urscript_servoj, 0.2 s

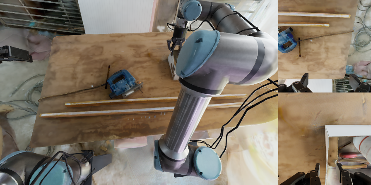R joints 76 -55 72 -85 -94 -191, 622 -323 127, -38 2 -93, -4 -100 0, 39. L joints 73 -126 113 -104 -81 -15, 377 354 420, 48 1 -88, 1 100 1, 88. Camera 78 -9 766, 40 -7 -91, -9 -100 4
servoj([1.3345, -0.9627, 1.2555, -1.4841, -1.6442, -3.3254]) # right
rq_move(140) # right
servoj([1.2693, -2.2036, 1.9690, -1.8166, -1.4212, -0.2537]) # left
rq_move(0) # left

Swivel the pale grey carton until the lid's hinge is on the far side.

servoj([1.3382, -0.9525, 1.2514, -1.4872, -1.6412, -3.3221]) # right
